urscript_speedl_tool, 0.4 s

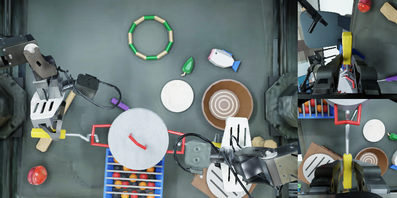R 168 645 -95, -18 98 2, 7 -1 100, 17. L -213 636 -61, 9 59 -80, -11 81 58, 18. Camera 844, 1 100 3, 100 -1 0

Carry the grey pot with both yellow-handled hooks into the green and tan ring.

speedl(in_tool([-0.005, 0.143, 0.004, 0.02, -0.01, -0.06]), a=5) # right
rq_move(255) # right
speedl(in_tool([-0.029, 0.073, -0.095, -0.01, -0.04, -0.03]), a=5) # left
rq_move(255) # left
